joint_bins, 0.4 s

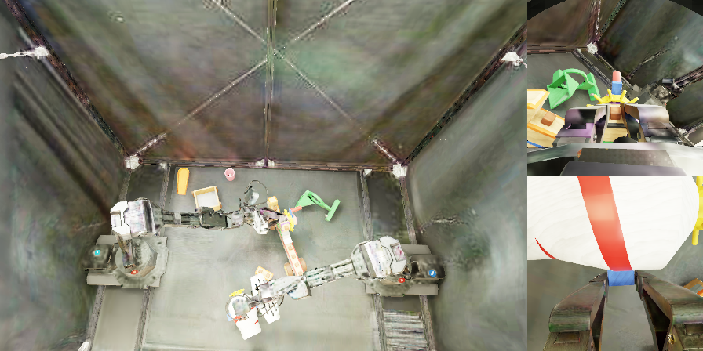R joints 14 23 2 5 50 -13, -142 12 63, -13 23 -97, 91 42 -2, 22. L joints 18 15 33 9 -37 -46, 146 -62 162, 21 -96 -20, -73 -29 62, 12. Camera -219 11 1244, 44 0 -90, 3 -100 2

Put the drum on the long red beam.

122 116 106 131 166 127 0 123 127 127 113 134 153 0
